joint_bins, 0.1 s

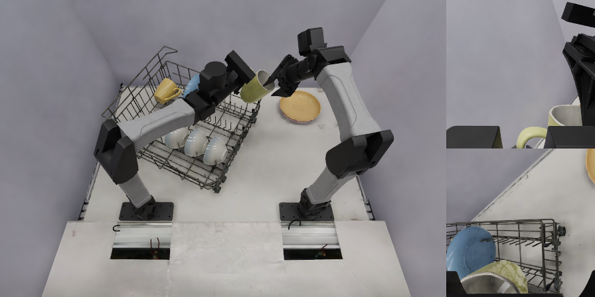R joints 12 95 106 -64 -14 51, 363 -151 294, 52 36 -78, -39 -71 -59, 45. L joints -46 96 81 13 -7 25, 404 -55 333, 78 -62 -4, -57 -69 -43, 8. Camera -191 10 855, 49 0 -87, 0 -100 0

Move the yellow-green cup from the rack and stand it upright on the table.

128 128 129 128 128 128 0 128 128 128 128 128 128 0
